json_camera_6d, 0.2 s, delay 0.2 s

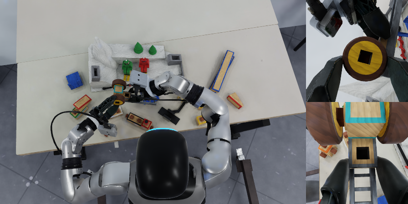R -83 -21 952, -82 28 50, 3 -85 52, 31. L -130 0 907, 69 -66 30, 7 46 88, 51. Camera 1013, 0 -31 -95
{"right": {"position": [-0.083, -0.021, 0.952], "rotation": [-0.576, -0.442, -0.688, 0.026, -0.851, 0.525], "gripper": 0.031}, "left": {"position": [-0.130, 0.000, 0.907], "rotation": [0.724, 0.588, -0.360, 0.065, 0.462, 0.885], "gripper": 0.051}}

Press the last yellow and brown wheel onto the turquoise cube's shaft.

{"right": {"position": [-0.083, -0.021, 0.953], "rotation": [-0.578, -0.443, -0.685, 0.029, -0.850, 0.526], "gripper": 0.017}, "left": {"position": [-0.129, -0.010, 0.915], "rotation": [0.675, 0.585, -0.449, 0.094, 0.536, 0.839], "gripper": 0.038}}
